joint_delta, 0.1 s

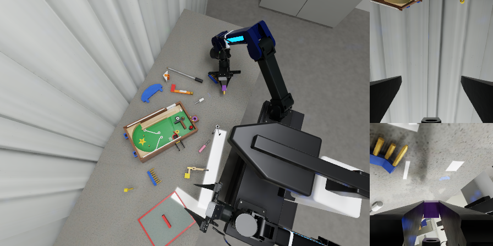R joints -30 144 98 -85 -21 -136, 282 -335 59, -38 64 -66, -92 -25 29, 22. L joints 2 3 1 -1 2 -2, 247 251 279, 100 0 -8, -1 100 -3, 84. Camera 303 190 962, 11 -26 -96, -92 -39 0

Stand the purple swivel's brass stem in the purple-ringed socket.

R565497521499481775478
